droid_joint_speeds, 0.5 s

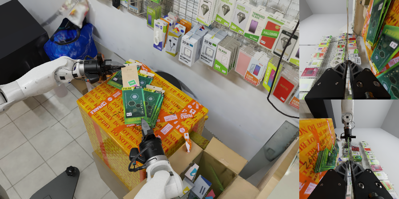R joints -31 -35 10 -70 -35 -43 -32, 550 -143 129, 45 89 0, 0 0 100, 4. L joints 50 -64 -64 -57 57 -36 4, 676 137 129, 75 -66 1, 1 -1 -100, 1. Camera 191 -552 959, 42 45 -79, 73 -68 0

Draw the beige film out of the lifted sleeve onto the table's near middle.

[0.00, 0.00, 0.00, 0.00, 0.00, 0.00, 0.00, 1.00, -0.17, -0.01, 0.03, 0.31, 0.06, -0.14, 0.13, 1.00]
